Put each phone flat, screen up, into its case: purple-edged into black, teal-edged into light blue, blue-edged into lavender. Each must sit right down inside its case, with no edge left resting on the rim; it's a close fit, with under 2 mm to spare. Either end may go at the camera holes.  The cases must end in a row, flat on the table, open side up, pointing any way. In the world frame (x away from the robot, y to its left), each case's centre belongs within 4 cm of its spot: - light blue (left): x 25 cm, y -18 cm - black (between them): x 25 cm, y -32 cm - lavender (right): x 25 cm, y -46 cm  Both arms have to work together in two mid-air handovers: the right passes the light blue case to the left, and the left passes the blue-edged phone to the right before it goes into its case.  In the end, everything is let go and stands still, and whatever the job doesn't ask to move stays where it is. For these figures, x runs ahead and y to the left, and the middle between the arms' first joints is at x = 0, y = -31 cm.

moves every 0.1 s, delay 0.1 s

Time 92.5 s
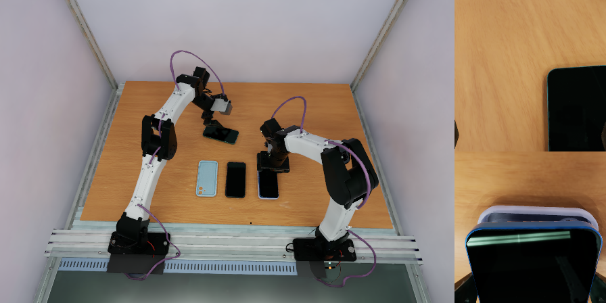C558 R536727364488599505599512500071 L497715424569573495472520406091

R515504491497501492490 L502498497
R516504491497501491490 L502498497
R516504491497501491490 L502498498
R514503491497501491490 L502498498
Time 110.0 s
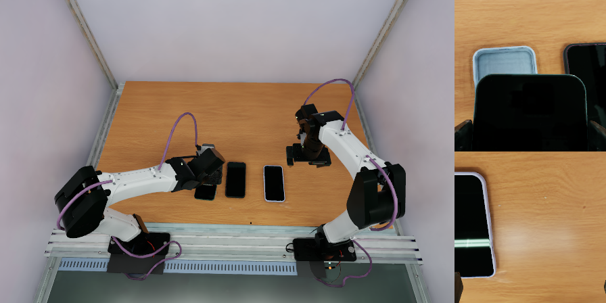C558 R564703357504600502600496498092 L479712359517580558599486491071

L500505517506492496490
L504494518508494495490
L505486518509495495490
L504485517509496496490
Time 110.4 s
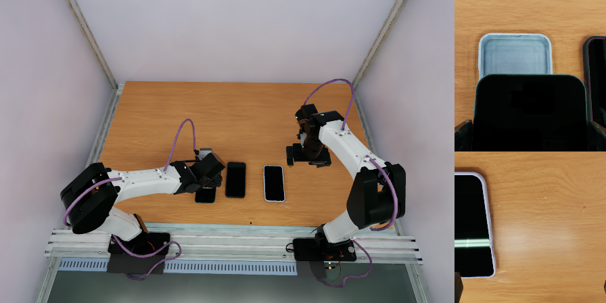C558 R564703357504600502600496498092 L477718359514581557599486496071

L502487516508496497490
L501487515508496497490
L501487515507496497490
L501487515507496498490
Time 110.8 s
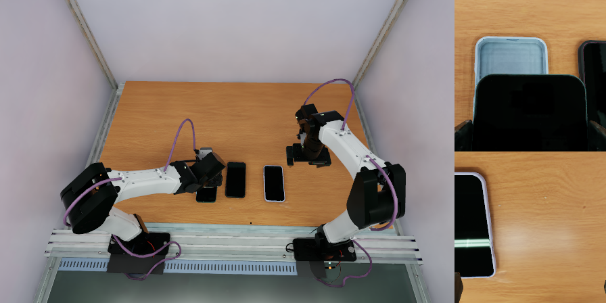C558 R564703357504600502600496498092 L478718359515580558599485496071

L500487515507496498490
L500487515507496498490
L500488515507496498490
L500487515507496498490
L500488515507496498490
L501487515507496498490
L501487515507496498490
L499487527512494496490
L498488540517493493490
L497494545519494493490
L498499544518496494490
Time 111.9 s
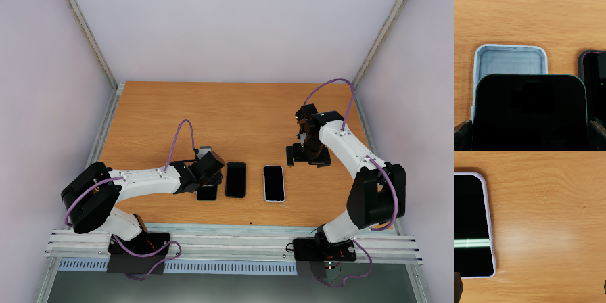C558 R564703357504600502600496498092 L478719363515578561598482499071

L502499539517499496490
L506497536516500496490
L507494531515500497490
L506492527514500497490
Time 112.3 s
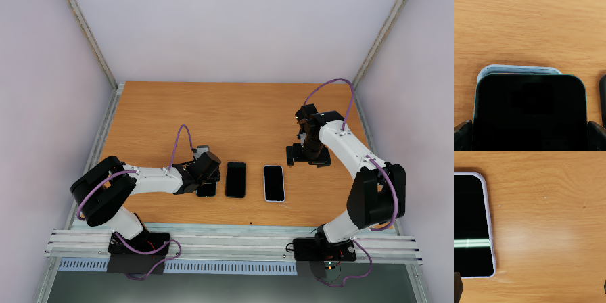C558 R564703357504600502600496498092 L476725369515574566598481499071

L505487523512500497490
L504485522511499497490
L503484521510498497490
L502485519510498497490
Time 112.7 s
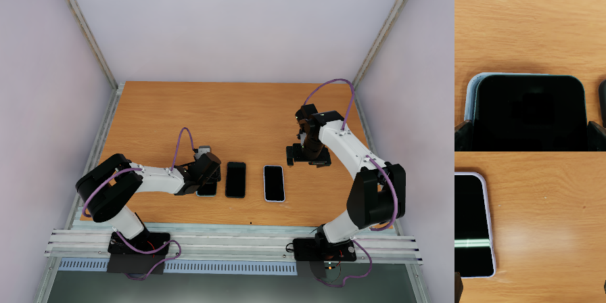C558 R564703357504600502600496498092 L477726370517572568598480496071

L501485518509498498490
L500486517508498498490
L500486516508498499490
L500486516508498499490
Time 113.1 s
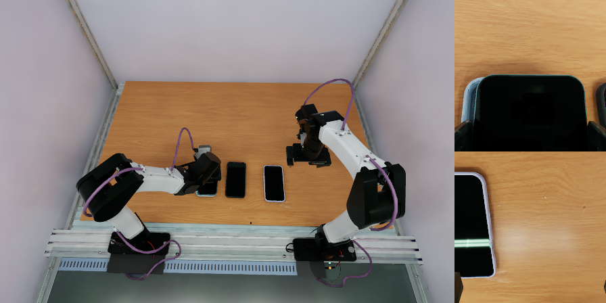C558 R564703357504600502600496498092 L478726371518571568598479496071

L500486516508498499490
L500486515508498499490
L500486515508498499490
L500486515508498499490
L500486515508498499490
L500486515508498499490
L500486515508498499490
L500487514507498499490
L499489511505498499490
L500492508503498499490
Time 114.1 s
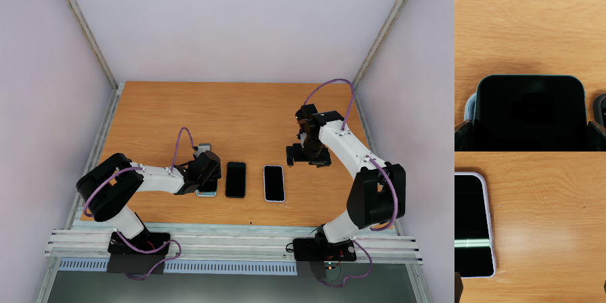C558 R564703357504600502600496498092 L478724374518568571598479495071

L501494505
L502494505
L502494505
L502494505
L502494505
L502494504
L502494504
L503495504
L503495504
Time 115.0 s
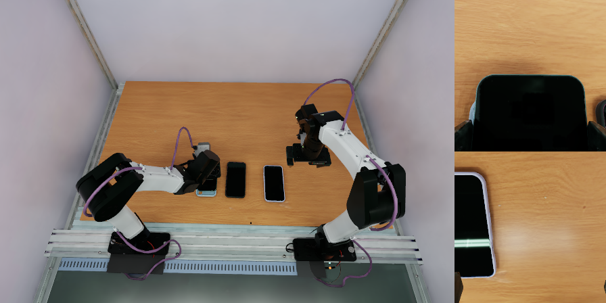C558 R564703357504600502600496498092 L477724374517567572598479496071

L503495504
L501500502501500500490
L500506501500500501490
L498508497497500501490
L497509492495500502490
L496508488493500502490
L495509485491500502490
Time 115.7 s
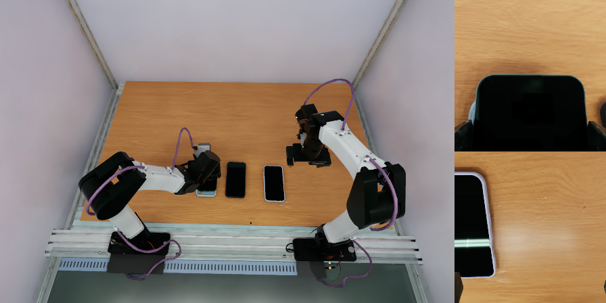C558 R564703357504600502600496498092 L477725374516568572598481497071

L495509482489500502490
L497508481489500501490
L497506484491500502490
L495504485493500503490
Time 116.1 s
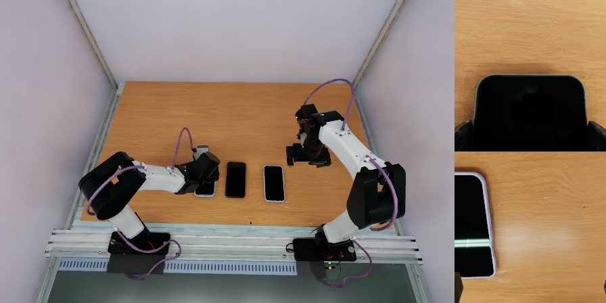C558 R564703357504600502600496498092 L474728371512573568599485499071

L494502488495500503490
L491503488495500504490
L491504488495500504490
L489505488495499506490
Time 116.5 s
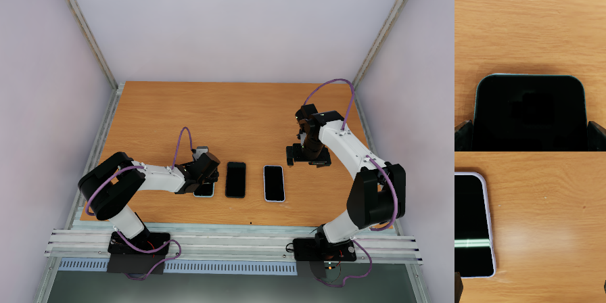C558 R564703357504600502600496498092 L473729371510574566599487499071

L488506487496499507490
L487506487496499508490
L487505488496499509490
L489504488496499510490
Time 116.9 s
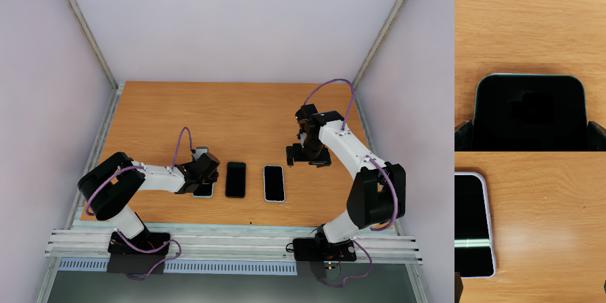C558 R564703357504600502600496498092 L472729370508575566599489500071

L491504488496500510490
L493503489496500510490
L496502491497500508490
L497502492497500506490
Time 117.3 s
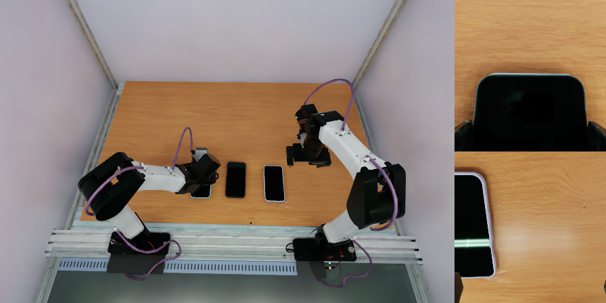C558 R564703357504600502600496498092 L470729369503576565600495501071

L498503493498500505490
L498503493498500504490
L498503493498500504490
L499502494498500503490
